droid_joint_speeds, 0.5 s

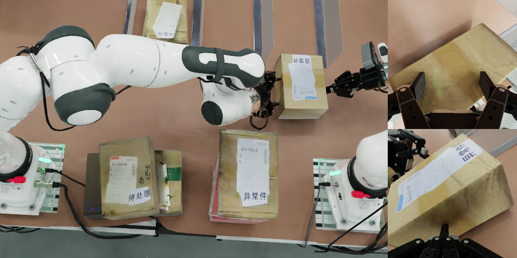R joints 9 4 -27 -160 58 117 -129, 280 -443 80, -9 80 -59, 84 -25 -48, 0. L joints -69 52 -1 -80 108 165 109, 270 -281 81, 46 -65 -60, 81 2 59, 80. Camera -231 -14 1160, 31 0 -95, 4 -100 1

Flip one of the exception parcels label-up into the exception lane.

[0.04, 0.18, 0.05, 0.23, 0.12, -0.08, 0.04, 1.00, 0.13, 0.15, 0.03, 0.26, -0.08, 0.21, 0.17, 0.12]
